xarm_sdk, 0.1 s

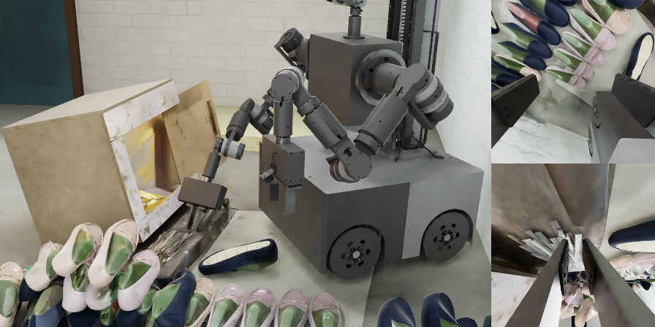R 520 -111 35, 45 37 -81, -64 77 0, 14. L 419 408 324, 1 2 -100, 1 -100 -2, 86. Camera 960 1612 909, -33 -88 -34, -94 35 0
right.set_servo_cartesian([520.3, -111.3, 35.3, -179.7, 35.7, -140.1])
right.set_gripper_position(138)
left.set_servo_cartesian([418.7, 408.1, 324.2, -179.0, -0.3, 0.6])
left.set_gripper_position(850)

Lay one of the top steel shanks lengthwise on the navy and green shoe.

right.set_servo_cartesian([518.2, -110.2, 33.1, -179.7, 34.2, -140.0])
right.set_gripper_position(191)
